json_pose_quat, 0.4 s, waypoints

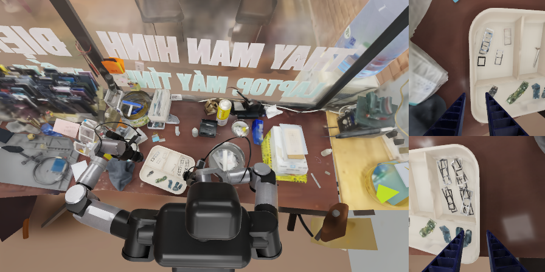R 242 74 79, 25 26 -93, -32 -89 -33, 33. L 346 360 85, 5 -30 -95, -32 -91 26, 31. Camera 68 7 1322, 33 -1 -94, 2 -100 1
{"right": {"position": [0.242, 0.074, 0.079], "rotation": [0.152, -0.966, 0.180, -0.102], "gripper": 0.033}, "left": {"position": [0.346, 0.360, 0.085], "rotation": [0.144, 0.976, -0.157, 0.050], "gripper": 0.031}}

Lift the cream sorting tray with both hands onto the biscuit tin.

{"right": {"position": [0.243, 0.075, 0.070], "rotation": [0.152, -0.967, 0.179, -0.103], "gripper": 0.032}, "left": {"position": [0.346, 0.363, 0.071], "rotation": [0.145, 0.976, -0.157, 0.049], "gripper": 0.030}}
